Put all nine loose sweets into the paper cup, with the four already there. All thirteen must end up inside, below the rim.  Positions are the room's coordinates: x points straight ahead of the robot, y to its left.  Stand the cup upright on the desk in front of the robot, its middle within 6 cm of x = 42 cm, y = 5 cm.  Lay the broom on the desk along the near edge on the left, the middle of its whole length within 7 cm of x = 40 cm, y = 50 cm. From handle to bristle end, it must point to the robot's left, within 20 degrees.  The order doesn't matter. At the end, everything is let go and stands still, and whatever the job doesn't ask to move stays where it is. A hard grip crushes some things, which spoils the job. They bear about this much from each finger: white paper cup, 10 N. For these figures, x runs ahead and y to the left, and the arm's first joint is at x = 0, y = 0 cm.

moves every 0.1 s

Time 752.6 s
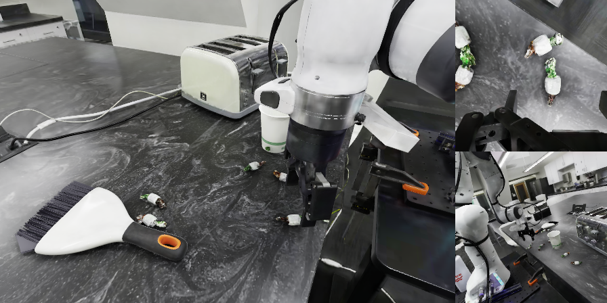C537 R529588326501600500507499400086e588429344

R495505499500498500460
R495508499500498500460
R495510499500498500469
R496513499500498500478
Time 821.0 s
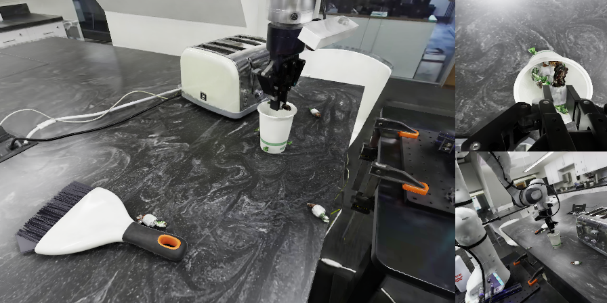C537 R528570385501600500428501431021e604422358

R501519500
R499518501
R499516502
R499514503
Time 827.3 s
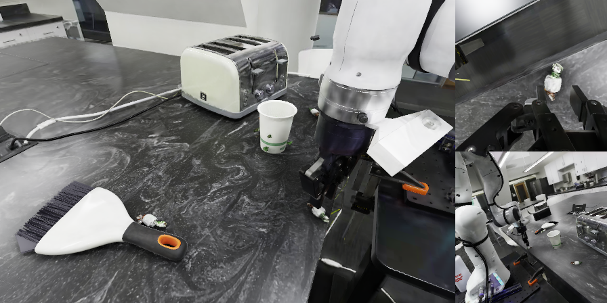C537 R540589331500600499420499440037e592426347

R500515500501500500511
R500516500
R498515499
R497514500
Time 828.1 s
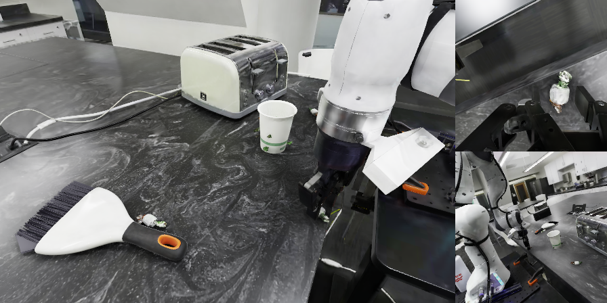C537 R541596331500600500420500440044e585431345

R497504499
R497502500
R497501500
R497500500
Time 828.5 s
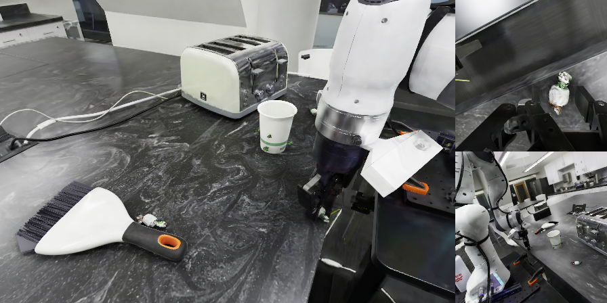C537 R541596331500600500420500440044e584431344

R498500500
hold
hold
hold
hold
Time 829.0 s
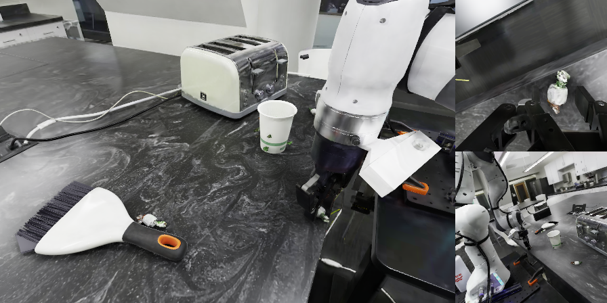C537 R540596331500600500420500440044e584432344

R500500500500500499460
R500500500500500499460
R500500500500500499460
R501500500500500499469
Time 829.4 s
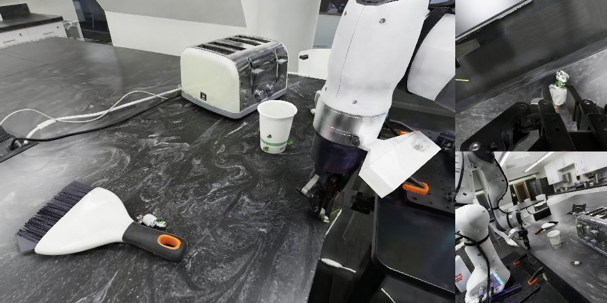C537 R540596331500600500420500440021e584432344

R501500501500501499477
R502500501500501499479
R501478504501501499479
R500457506501501499479
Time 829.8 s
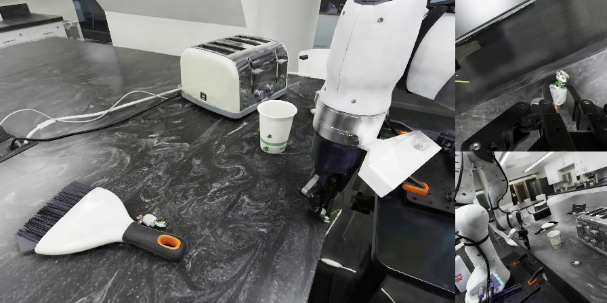C537 R540595331501600499419500441021e586430346

R496440519501502500490
R494429533501503501490
R496432550502503502490
R499439559502503502490
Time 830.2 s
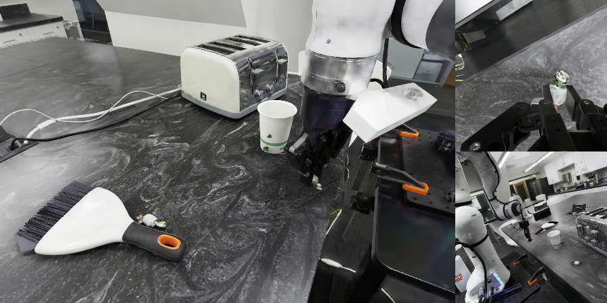C537 R535579339501600498417500445021e601423349

R500452558502502501490
R500463552501502501490
R499471546501502501490
R497477544500502500490
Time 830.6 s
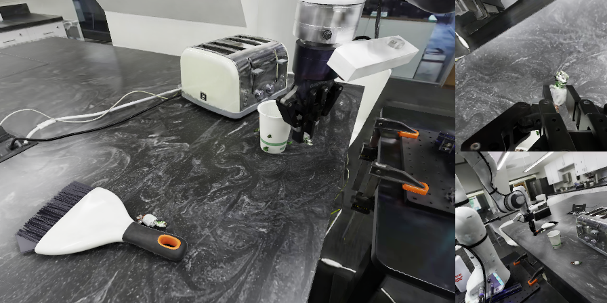C537 R534569355501600500415501448021e612419348

R494480544499502500490
R491481544499503500490
R489484545499503500490
R489487546
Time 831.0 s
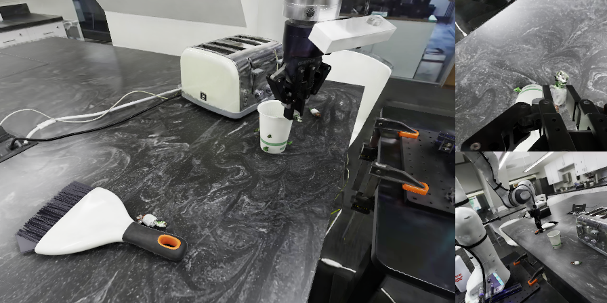C537 R531565368501600501413501451021e613419350

R489490545499502500490
R489502544499502500490
R489512542499502500490
R489519538
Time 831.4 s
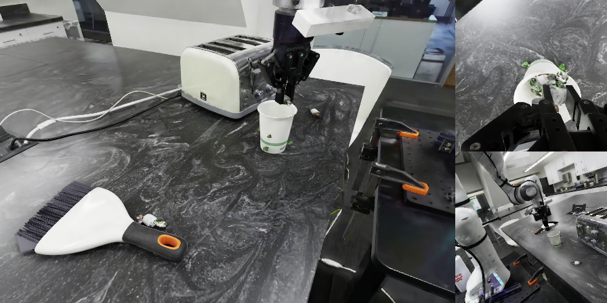C537 R529564381501600500411501455021e611419354

R491517527
R491521517
R492522508
R493523504
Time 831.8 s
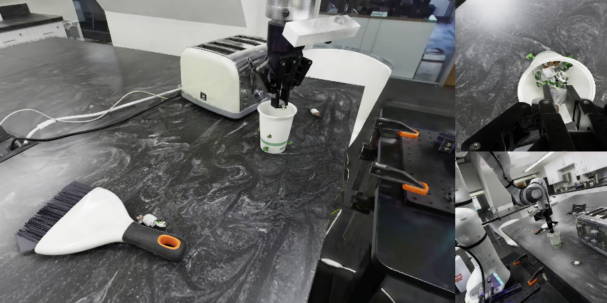C537 R528569385502600499411502455021e605422358

R494521504
R494518504
R494515505
R494513505
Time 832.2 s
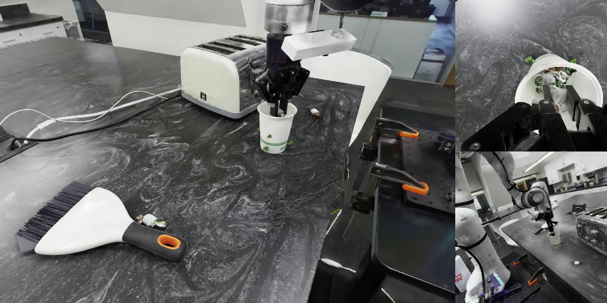C537 R528574385503600498411502454021e601423361

R495512504
R495511504
R495510503
R495507503
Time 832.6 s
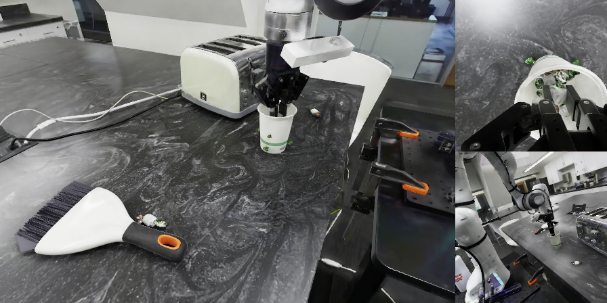C537 R528577385503600498411502454021e599425362

R494505503
R494503503
R494501503
R495501503
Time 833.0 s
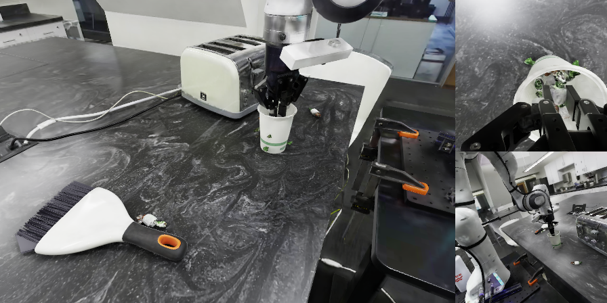C537 R528578386502600498411501454021e598425362

R495501503
R497501502
R498501501
hold
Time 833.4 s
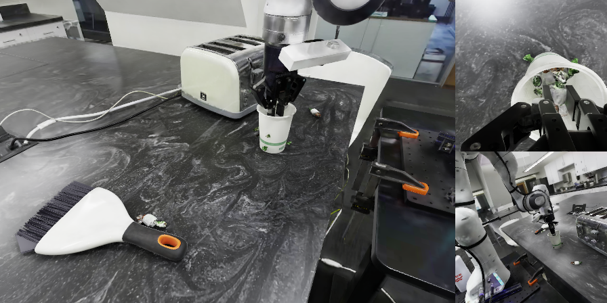C537 R527578386501600500411501454021e597425362

hold
hold
hold
R501500500500501500514
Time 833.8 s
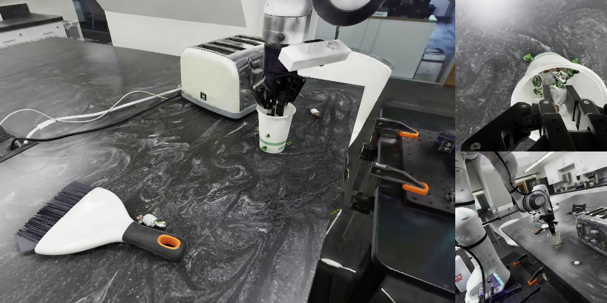C537 R527578386501600500411500454021e597425362

R501499500500501500509
R502476500500502500509
R502454499500503500500
R512448509500504500500
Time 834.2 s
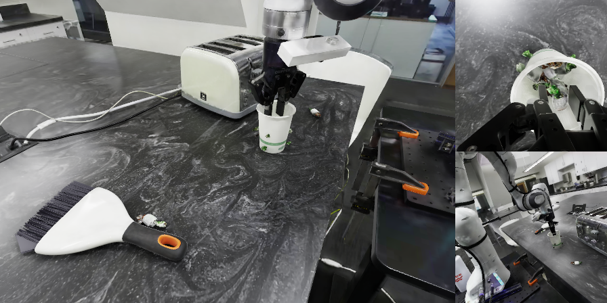C537 R526574387500600501410500455029e600424361

R523448517499505499500
R532457522498505499500
R540475527498504499500
R544489529498503499500
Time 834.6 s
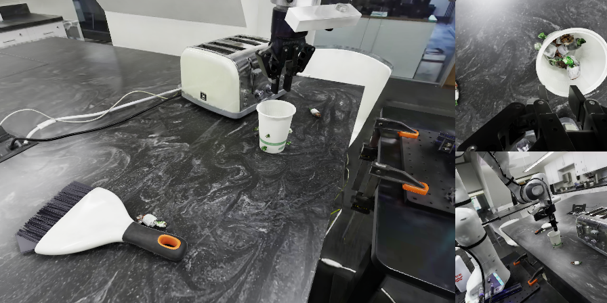C537 R531564396499600502408500461029e610420357

R545498529497502499500
R534500519497501499500
R531504519
R529506520498501501500
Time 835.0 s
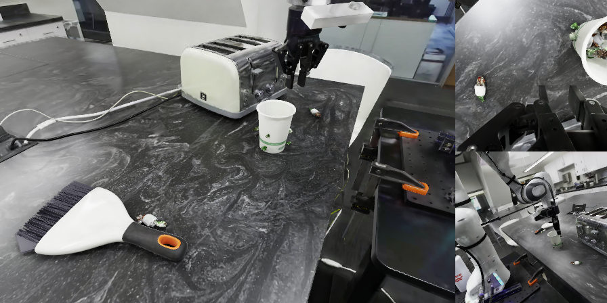C537 R541565404501600501407502463029e613419359

R532510525498502501500
R526508520
R525512522498502501500
R524516523
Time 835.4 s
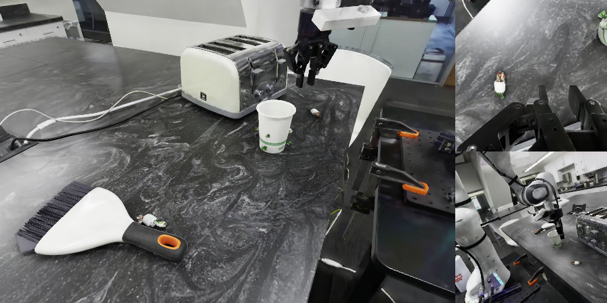C537 R549568412502600501406502466029e613420361

R527521526498502502500
R522518521
R523521521
R522524522499502501500
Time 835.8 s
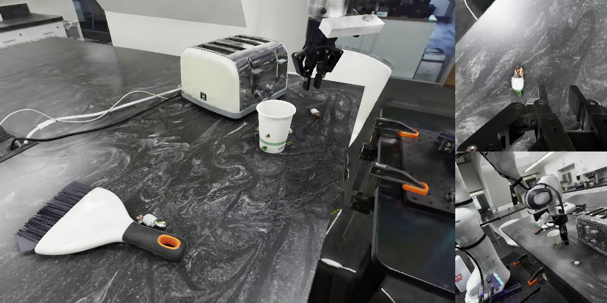C537 R556573419501600501405501468029e611421366

R523526524
R520523520
R516523516498501501500
R511522513
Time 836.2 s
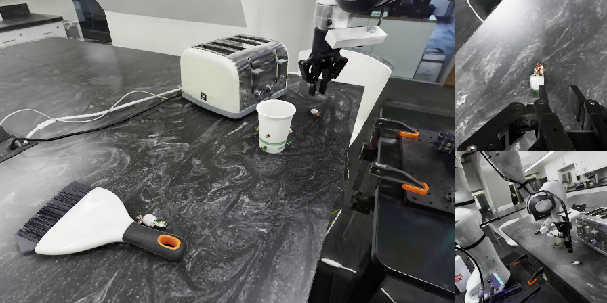C537 R563580425501600501405501470029e607424371

R507520512
R504519511
R503516509
R501514507
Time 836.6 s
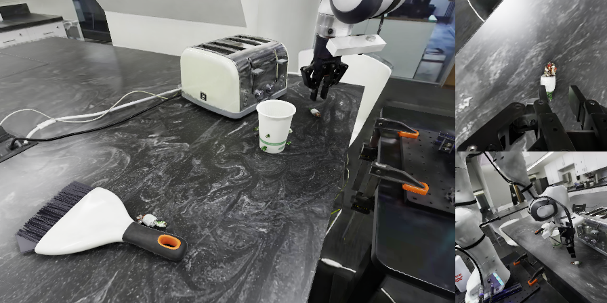C537 R565585427501600500404501470029e604426375

R500512506499500501500
R500510505
R500510505
R501510506
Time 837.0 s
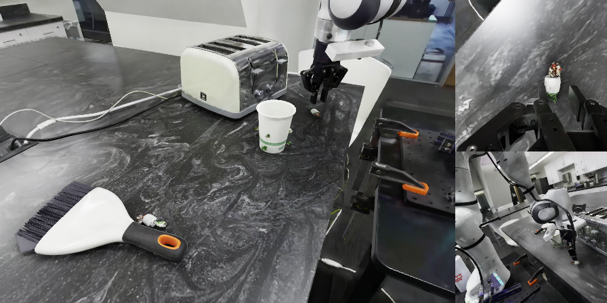C537 R566587428501600500404502471029e602428378

R500507505
R499505504
R498503502
R497501501
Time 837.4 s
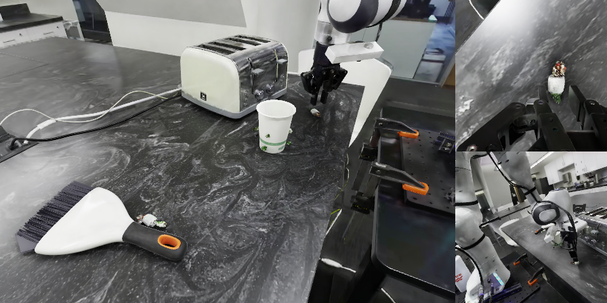C537 R566589429502600500404502471029e601429379

R497501501
R498500501
hold
hold
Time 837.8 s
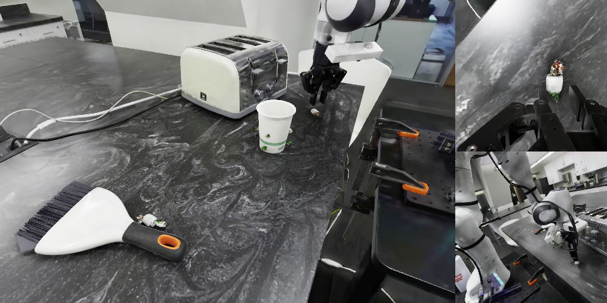C537 R566589430500600500404500471029e602429380

hold
hold
hold
hold
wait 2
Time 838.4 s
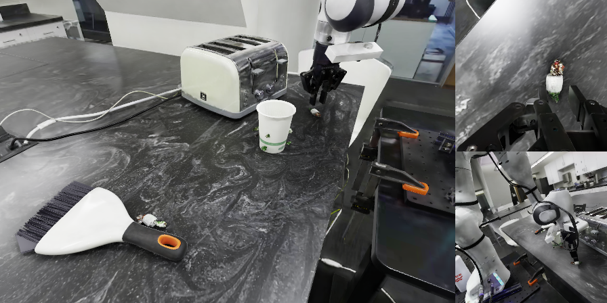C537 R566589430500600500405500470029e601429380

R500507499500501500514
R499512499500501500514
R499515500500501500511
R498516501
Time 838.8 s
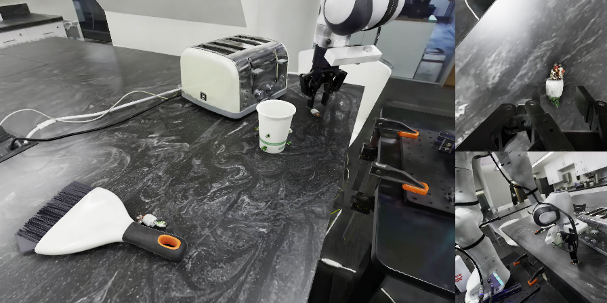C537 R566591429500600499404500471044e600430381

R499515502
R499513502
R499512502
R498511502
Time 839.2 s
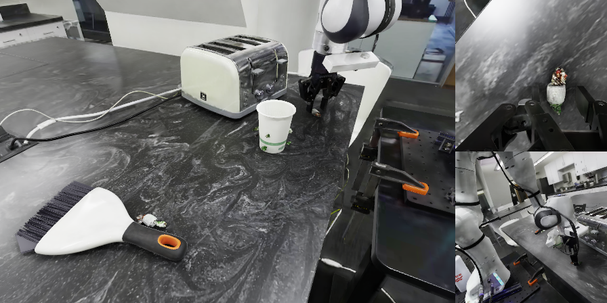C537 R566595429501600499404500471044e598433384

R498509502
R499506502
R499503502
R499501502
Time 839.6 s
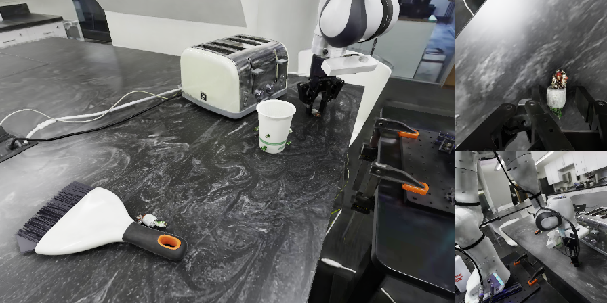C537 R565597429501600499404500471044e597434385

R499500502
hold
hold
hold
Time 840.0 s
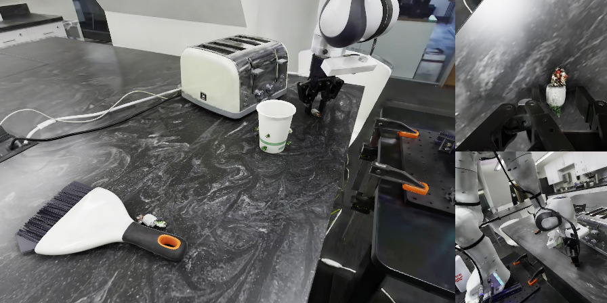C537 R565597429500600499404500471044e597434385

hold
hold
hold
R501500500500500500460
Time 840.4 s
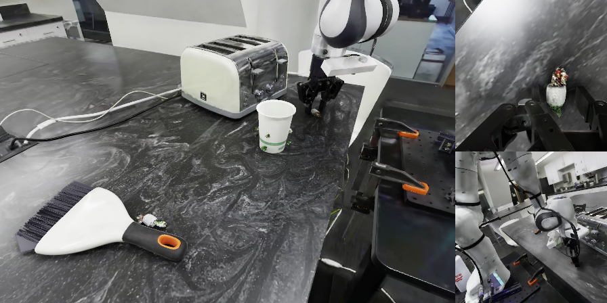C537 R565597429500600499404500471042e597434386

R501500500500500500460
R501500500500500500460
R500500500500500500469
R500500499500500500477
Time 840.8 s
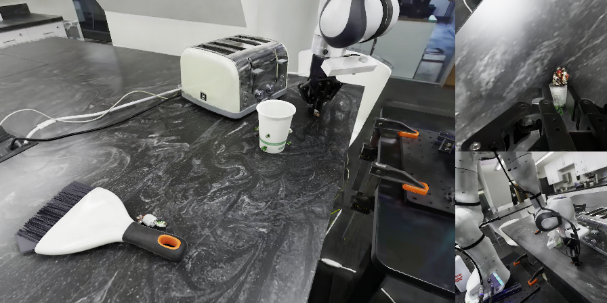C537 R565597430500600499404500471021e597434385

R500500499500500500479
R494479493500497500479
R489458486500495500479
R477443472500490500490
R470433457499487499490
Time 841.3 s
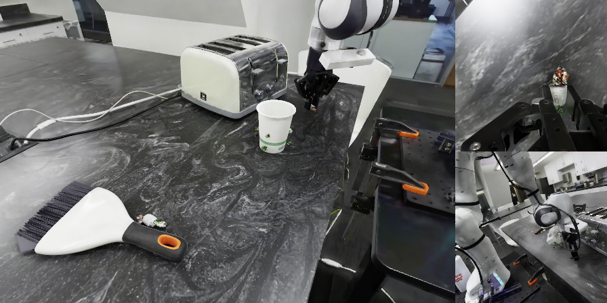C537 R560590427499600500406499466021e599431380

R465432446499484499490
R479449456499489498490
R481454455499490498490
R485463460500491497490
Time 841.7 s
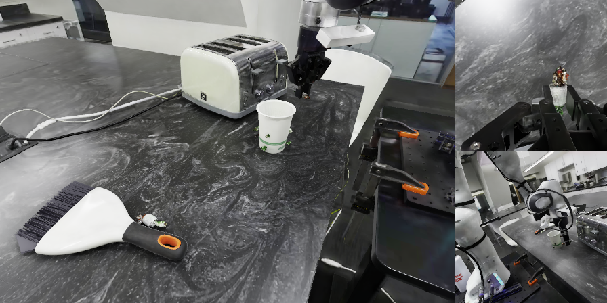C537 R549576415498600499412498453020e606423367

R482466460500491497490
R480467460500491497490
R487473468500493497490
R487476470500493497490
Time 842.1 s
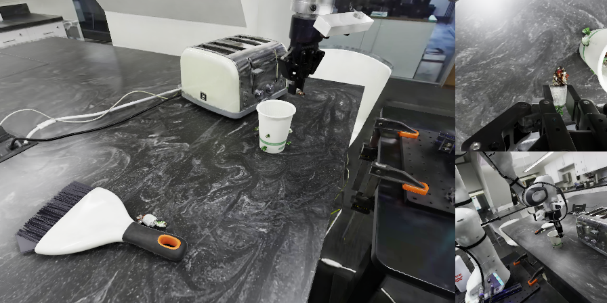C537 R541569404498600499417497444020e610420360

R485477470501493497490
R481477467501492497490
R483479472501494497490
R481488471501493497490
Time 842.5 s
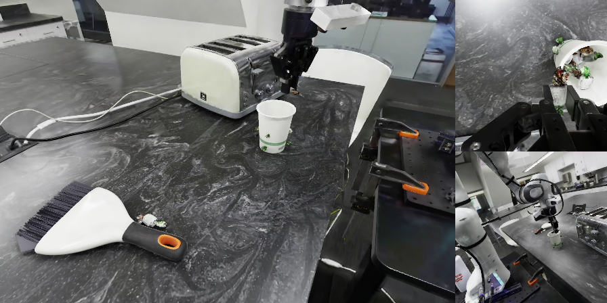C537 R534564395497600499422497437020e611420357

R480496471501492497490
R479503469501492497490
R484504477501494496490
R490514487501497496490
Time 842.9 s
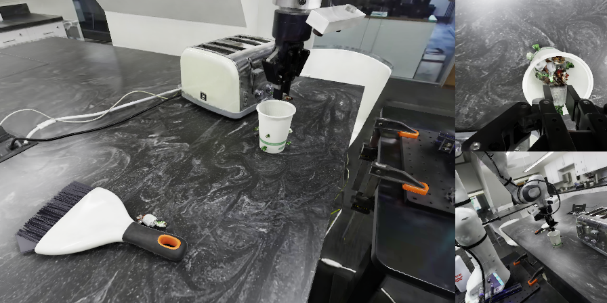C537 R528565386497600498428497431020e609420356

R496520497501499497490
R499523502
R498523503
R498520503
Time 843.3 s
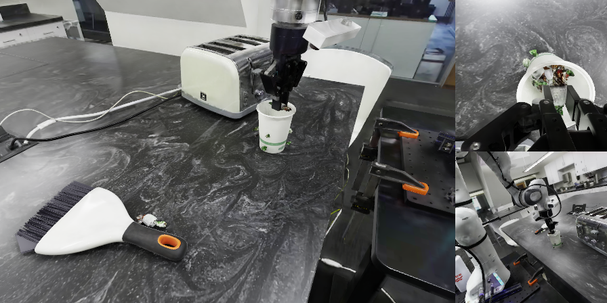C537 R528571385499600498429498430020e605422358

R497516504502500498490
R497513504
R497511504
R498510504
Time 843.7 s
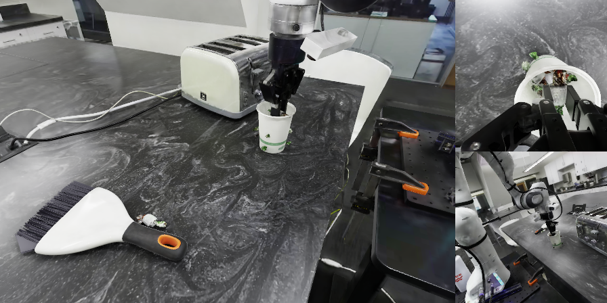C537 R528575385499600498429498429020e601423360

R498510504
R498508504
R498505504
R498503504
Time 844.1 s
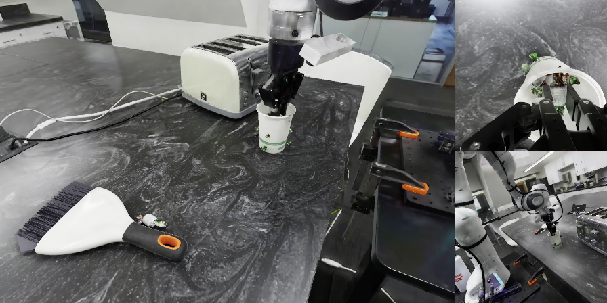C537 R528577385500600498429498429020e599424361

R498501504
R499500504
R499500503
hold
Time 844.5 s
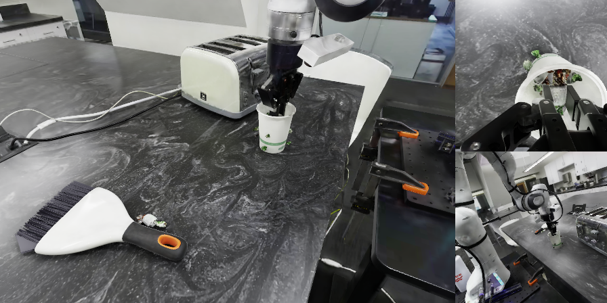C537 R528577386500600499429499430020e599424361

hold
hold
hold
hold
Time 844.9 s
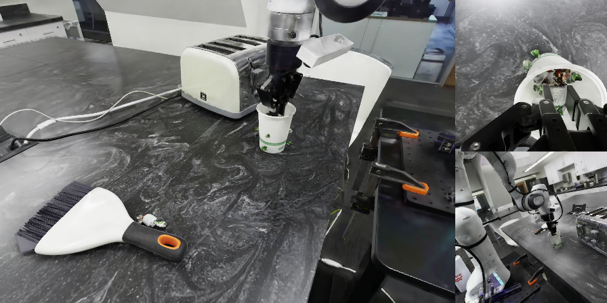C537 R527577386500600500429500430020e598425361

hold
R501499500500499500514
R501499500500499500509
R498476498500496500509
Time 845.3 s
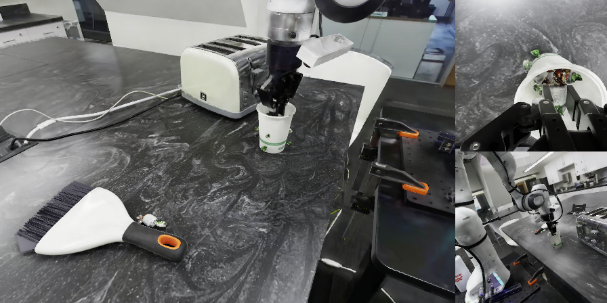C537 R527577386500600500429500430025e599424361

R496453497500493500509
R488450485499491500500
R482453473499491500500
R479465462499491500500
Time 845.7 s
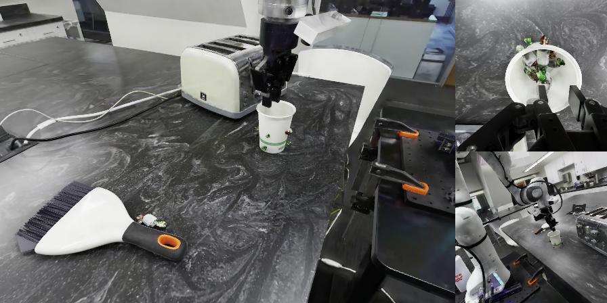C537 R522566384500600501434501425030e604422357

R485479466498494500500
R483490465498495499500
R481496465498496499500
R476498461498495499500
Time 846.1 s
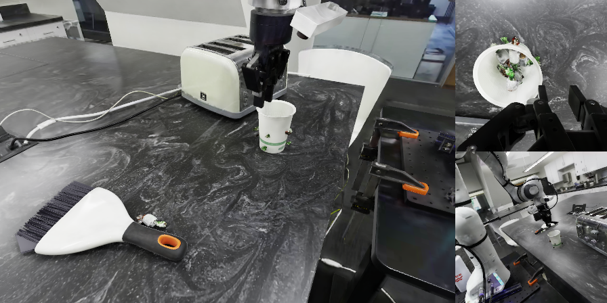C537 R516562374499600501439500420030e605421354

R480500467498496499500
R478504467498496498500
R476506467498495498500
R472508464499495498500
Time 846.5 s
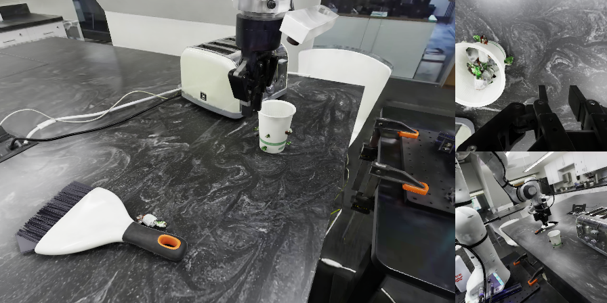C537 R510563364498600500444499417030e601422353

R477507470499496498500
R476509469499495498500
R475509468499495498500
R472510464499494498500
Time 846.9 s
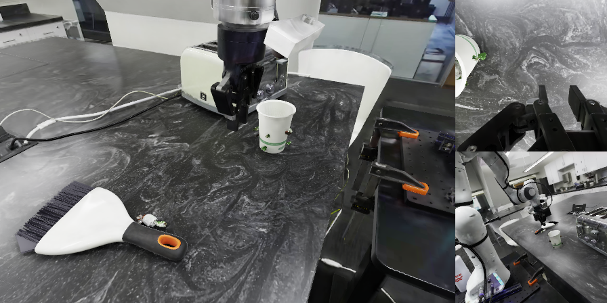C537 R502565355498600500448499414030e595425353

R477509470499495498500
R476510468500495498500
R475511468500495498500
R472512464500494498500
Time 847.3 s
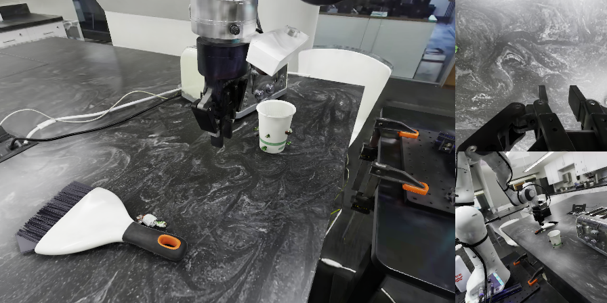C537 R495567346498600500453499412030e589429352

R477511470499496498500
R476512469499496498500
R475513468499495498500
R472515464500494498500
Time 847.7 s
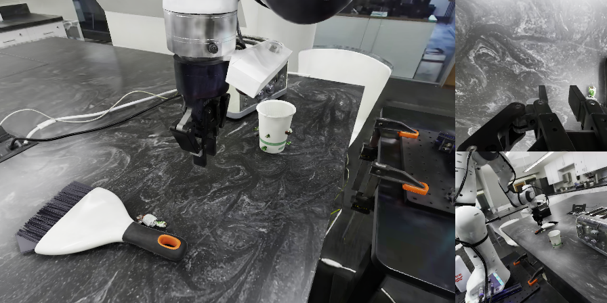C537 R488570337498600500458499409030e582433351

R477512470500495498500
R476514468500495498500
R475515468500495498500
R473516466499495498500
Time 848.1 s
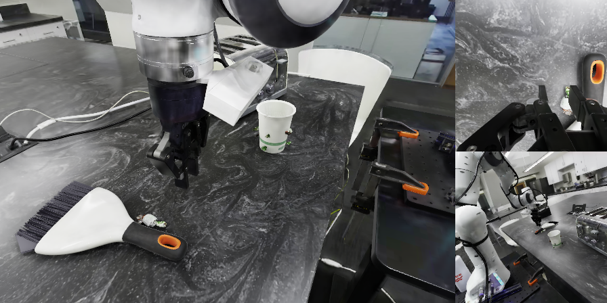C537 R482574328499600500463499407030e576438349

R477515471499496498500
R479516474499496498500
R482515479500497498500
R485514481500498498500
